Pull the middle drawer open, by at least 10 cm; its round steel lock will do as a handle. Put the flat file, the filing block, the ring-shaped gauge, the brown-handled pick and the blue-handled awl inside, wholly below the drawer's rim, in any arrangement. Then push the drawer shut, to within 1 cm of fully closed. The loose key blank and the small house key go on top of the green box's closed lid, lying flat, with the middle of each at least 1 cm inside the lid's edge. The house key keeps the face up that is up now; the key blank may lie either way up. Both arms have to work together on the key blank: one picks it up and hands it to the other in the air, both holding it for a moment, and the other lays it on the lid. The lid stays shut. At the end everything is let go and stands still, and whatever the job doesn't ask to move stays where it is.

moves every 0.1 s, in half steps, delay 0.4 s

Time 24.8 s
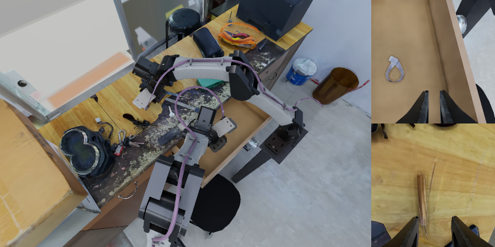C563 R458678370460591515419458541030 L539681329559576527553488416010

R489498485414518516506
R493496502413522515500
R491518516448516512500
R485542516482508508500
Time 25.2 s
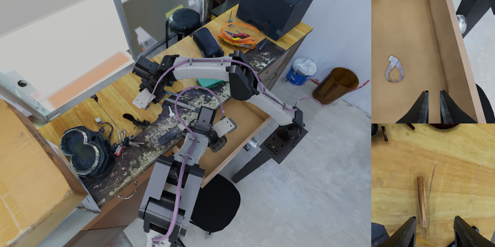C563 R456677369458590507421460546041 L539681328559576527553488416010

R492552503
R494554486497498500500
R502552483496498496500
R504544484494500495500
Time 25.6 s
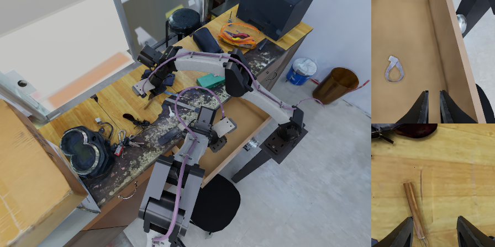C563 R455679376451586489430468564041 L539681328559576527553488416010

R513544482494500489500
R525552479492500485500
R526560478492500482494
R527572476492502479494
